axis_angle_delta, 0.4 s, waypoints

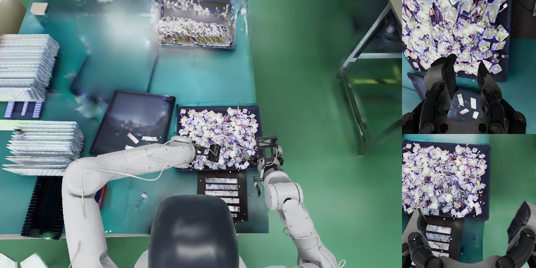R 461 -244 222, 82 12 -56, 14 -99 -2, 121. L 489 12 96, 33 -18 -93, -93 12 -36, 28. Camera 79 -21 1220, 41 1 -91, 2 -100 0

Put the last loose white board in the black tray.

left position: -10.0 12.7 -1.8; rotation: 0.37 0.30 -0.88 26.8; gripper: 2.8
